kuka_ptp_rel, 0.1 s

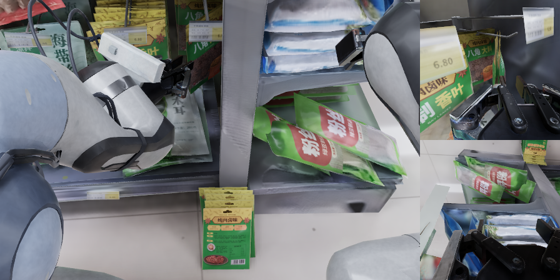R joints 3 -70 1 -148 -3 106 2, 289 -251 667, 47 -3 -88, -3 100 -4, 88. L joints -13 -22 -4 -155 -139 143 -29, 496 48 504, 74 -63 -22, -65 -76 -3, 26. Camera -212 59 1130, 62 -6 -78, -10 -100 0

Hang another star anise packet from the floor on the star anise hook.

L: PTP_REL {A1 -0.24, A2 0.92, A3 -0.95, A4 1.20, A5 -0.51, A6 0.99, A7 0.11}
L: GRIP(26.3)
